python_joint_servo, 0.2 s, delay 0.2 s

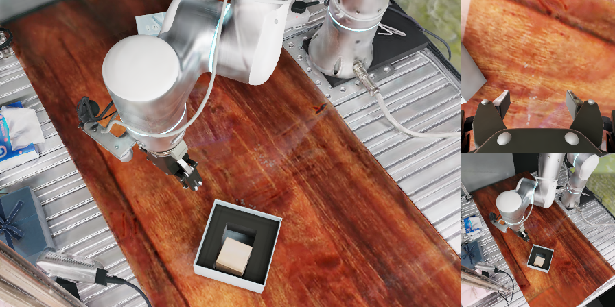R joints 1 -31 27 113 -24 44 19, 528 140 89, -5 -8 -100, 42 -91 6, 74. Camera 630 549 998, -23 -39 -89, -89 46 2
arm.servo_j([0.021, -0.542, 0.474, 1.977, -0.413, 0.764, 0.332])
arm.gripper.move(0.074)

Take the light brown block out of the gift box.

arm.servo_j([0.211, -0.660, 0.622, 1.880, -0.532, 0.791, 0.426])
